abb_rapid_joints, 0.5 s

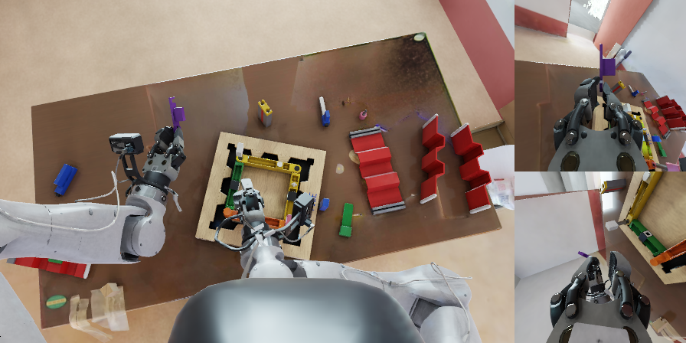R joints -44 -70 7 -119 66 11 -84, 386 48 213, 88 21 -43, -44 -2 -90, 29. L joints -16 -51 64 -110 -52 4 71, 508 213 206, 97 -21 -16, -11 -88 45, 5. Camera 190 16 1005, 28 1 -96, 4 -100 0
T_ROB_R: MoveAbsJ [-43.8,-70.3,7.1,-119.3,66.4,11.4,-84.1], vmax, fine, tool0;
T_ROB_R: g_MoveTo 29.2;
T_ROB_L: MoveAbsJ [-16.2,-51.0,63.9,-110.3,-51.8,3.7,70.9], vmax, fine, tool0;
T_ROB_L: g_MoveTo 4.7;

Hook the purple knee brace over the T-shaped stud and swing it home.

T_ROB_R: MoveAbsJ [-42.4,-66.5,6.4,-120.9,58.8,22.1,-79.1], vmax, fine, tool0;
T_ROB_R: g_MoveTo 30.1;
T_ROB_L: MoveAbsJ [-9.7,-53.6,57.8,-107.6,-40.2,2.5,76.2], vmax, fine, tool0;
T_ROB_L: g_MoveTo 0.0;
